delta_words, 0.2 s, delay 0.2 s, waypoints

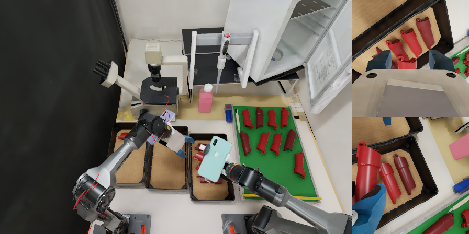R 147 873 345, -26 79 56, 46 -41 79, 32. L 37 840 397, 42 89 18, 45 -38 81, 52. Camera 1007, -2 83 56, 100 2 0

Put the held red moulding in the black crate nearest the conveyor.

R left 13 up 10 away 8 tipaway 2 ccw 1 tipleft 1 close 6 L left 3 up 2 near 2 tipaway 0 open 1
